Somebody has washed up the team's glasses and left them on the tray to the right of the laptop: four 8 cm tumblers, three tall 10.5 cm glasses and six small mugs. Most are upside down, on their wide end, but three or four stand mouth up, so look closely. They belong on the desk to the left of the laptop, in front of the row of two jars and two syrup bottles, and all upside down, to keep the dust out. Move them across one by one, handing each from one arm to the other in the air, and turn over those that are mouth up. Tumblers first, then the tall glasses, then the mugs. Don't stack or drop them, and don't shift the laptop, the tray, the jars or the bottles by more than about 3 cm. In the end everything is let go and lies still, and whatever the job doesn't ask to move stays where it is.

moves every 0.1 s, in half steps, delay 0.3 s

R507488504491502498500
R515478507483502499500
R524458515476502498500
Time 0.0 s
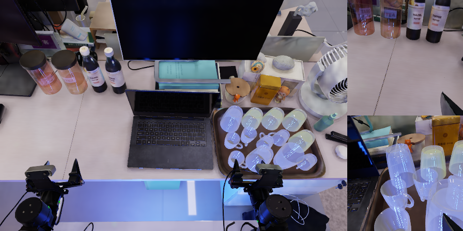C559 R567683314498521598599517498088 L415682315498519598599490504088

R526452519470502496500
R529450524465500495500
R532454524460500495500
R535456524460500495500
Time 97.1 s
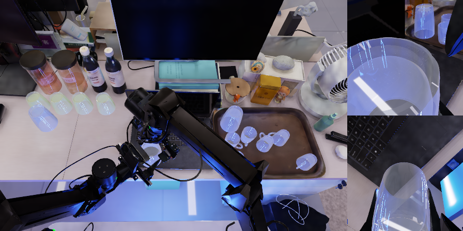C559 R489668323491599510562513423084 L487683323573524564564510424069

R559482513 L430500531498472499490
R561488514494498498500 L432502535498472499490
R562494513493498499500 L432504537497472497490
R562500513493498499500 L434502539497472497490
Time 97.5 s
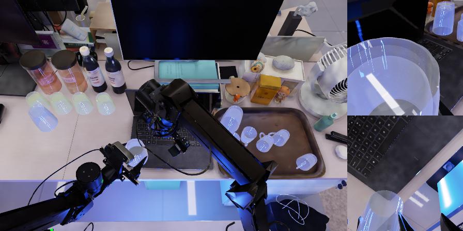C559 R498664326493599509561512422084 L474682325564524573574509433069

R559498513496496499500 L434502539500470497490
R560500516496496499500 L434502539500470497490
R560502516496496499500 L433500540500470497490
R559504513496498499500 L434498542500470497490
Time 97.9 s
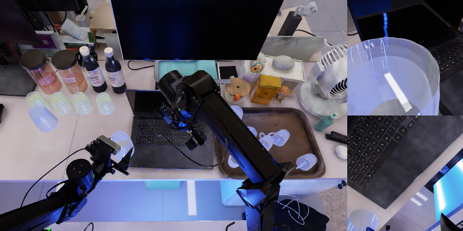C559 R509662329493599507560510421084 L462683332549525583585507448069

R559504513496498499500 L436496543500470497490
R560504516494496501500 L436494543503470497490
R560506516494496501500 L433494543503470497490
R559508513494496501500 L433494543501470498490
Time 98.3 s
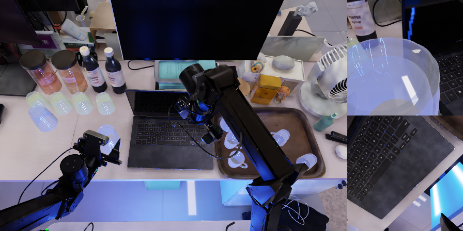C559 R521661333494600506560509421084 L449685339532527591594505465069

R559506513 L433494543501470498490
R558508515 L433498540500472497490
R558508515496498499500 L433500540500470497490
R557510516 L433498540503470497490
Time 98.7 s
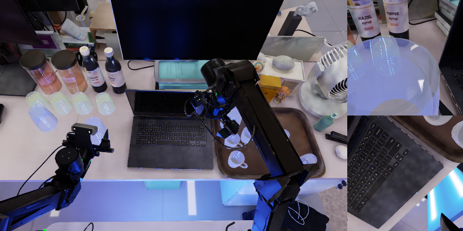C559 R533662337493600505560508420084 L437685347514527595599504484069

R557512519 L433498540503470497490
R556518520496496499500 L431498539503470497490
R555520522496496499500 L431498539501470498490
R552522525 L431502539501470498490
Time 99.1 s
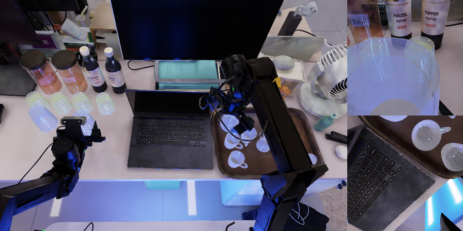C559 R545662341494600505559507420084 L424687354496529596600503503069

R551522529 L431506539501470498490
R547526534496496499500 L432516537501472498490
R543530536497496497500 L437520536501472498490
R536534532495494496500 L449528530503476500490
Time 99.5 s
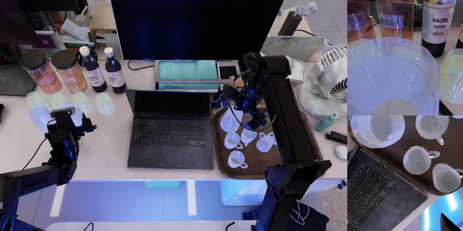C559 R556665345495600503560506420084 L412688362479529593598502521069

R527532533497494495500 L461536525504482498490
R517530533498494496500 L479536513503490500490
R510530529498496496500 L489530507504494501490
R504526524499496494500 L495518503504498501490
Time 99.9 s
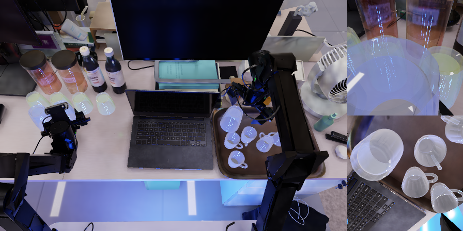C559 R564670352497600502560504420084 L402695368465530589593501536069

R502524520499496494500 L496510502
R499522517498496496500 L497502503504498501520
R497520516498496496500 L497500500503498500520
R497518513498496496500 L496498499500498500517
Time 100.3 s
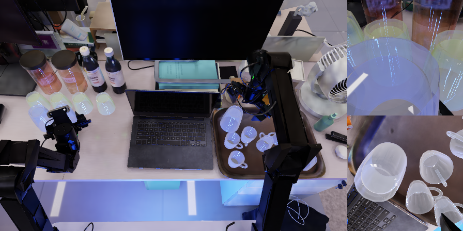C559 R566674357500600502562502421084 L400701369463530588592501539069

R495516512 L498508496
R495516509498496496500 L503500484
R495516509 L507492472
R495514509 L510484466
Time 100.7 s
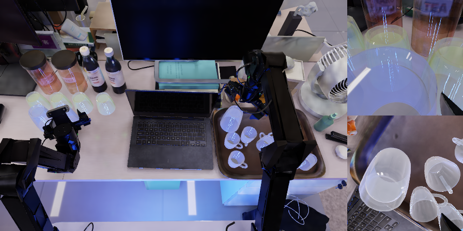C559 R565677359502600502563501422084 L400700370462527589592500539087

R496514507 L513486466
R499512504497498497500 L511490471
R497510503 L507498480
R499510502 L504502483
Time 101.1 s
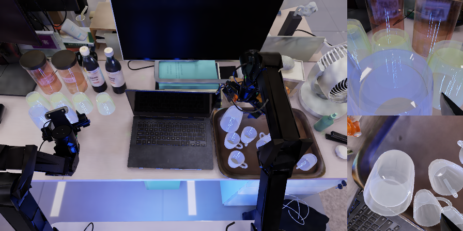C559 R565679361503600503564500423084 L401696366462527588592500540087

R498510499 L503502481
R498510499 L503500481
R499510502 L504500483
R499510502497498497500 L504500483
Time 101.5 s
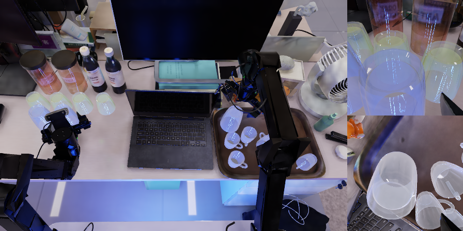C559 R564679362504600503564499424084 L403694363462527588592500539087

R498510499 L506502484
R498510499 L503504487
R500510497 L501508490
R500510497 L498510493
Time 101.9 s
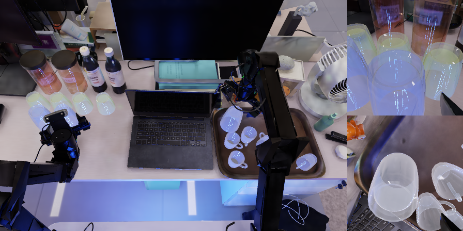C559 R564680363505600503565499424084 L403691360462527588592500540087

R501508498 L499510494
R500506500 L499510494
R500506500 L498510496
R500504497 L498508496
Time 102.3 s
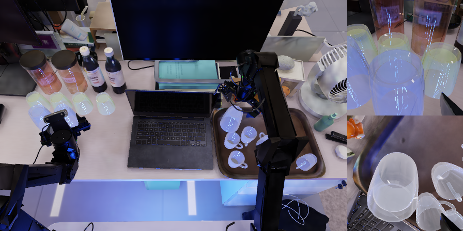C559 R564680362505600502565498424084 L404691359462527588592500540087

L500504497
hold
hold
hold
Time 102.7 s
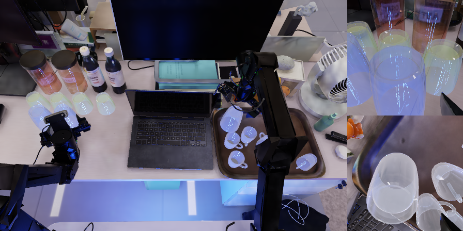C559 R564681362505600502565498424084 L404692359462529588592501540087

R499512502 L508498496502504501500
R496526505 L518496491502508501500
R496534507 L529492487502514501500
R498532509 L534490487503518503500
R501526508507500501500 L540490486503520503500
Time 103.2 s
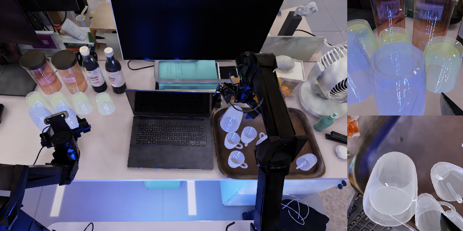C559 R564683362505600500565496424084 L404693358462529588592501539087

R502520510507500501500 L544488485503522503500
R502512510 L547486482504524501500
R501508508 L547488482503524503500
R501502506503500500460 L548490480503524503500
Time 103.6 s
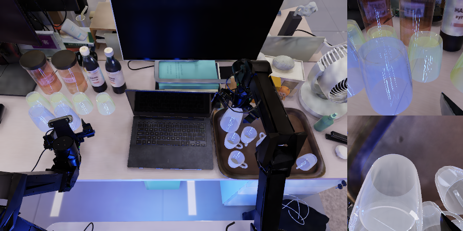C559 R564691362506600499565496424084 L410691355471528591595501530087

R501496506503500500460 L548490480503524503500
R502494504503502500460 L546490479503524503500
R500496503502502501460 L548488480503524503500
R500484503502500501460 L548490480503524503500
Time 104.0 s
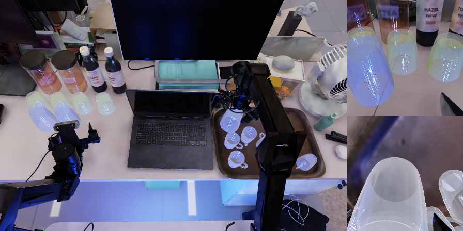C559 R564693363506600500565497425067 L418690350484527595599502517087

R500474503502500501460 L546492479503524503500
R503458500 L546494479503524503500
R504450498503502503490 L548492477503524503500
R505438491505504507490 L548490477503524503500
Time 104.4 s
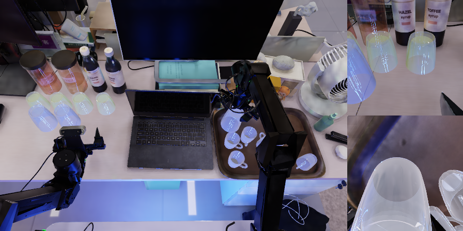C559 R564691363506600501566497424062 L427688346497525597600502503087

R504432485507504511490 L548492477503524503500
R503428474507506514490 L548496477502524504500
R497424466508506512490 L548496477502524504500
R480432458508504512490 L547496474502524504500
